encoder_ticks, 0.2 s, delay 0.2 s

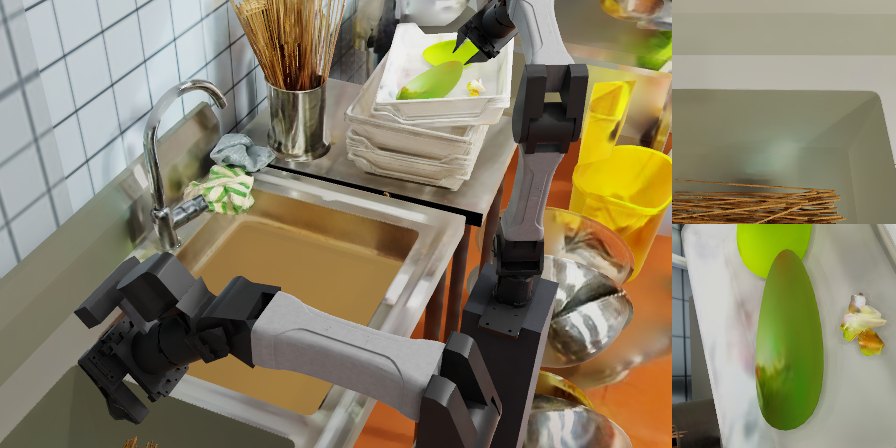R joints -64 83 99 -62 -12 47, 215 -587 570, 49 -51 -71, -79 9 -61, 28. L joints 1 71 73 -41 0 0, 338 311 497, 76 1 -65, 2 -100 0, 72. Camera -166 816 1287, 33 -71 -62, -91 -42 0
1325,2996,3172,1344,1911,2586,28,2060,2861,2873,1578,2050,2047,72

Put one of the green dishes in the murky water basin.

1346,3053,3055,1550,2009,2600,28,2060,2861,2873,1578,2050,2047,73
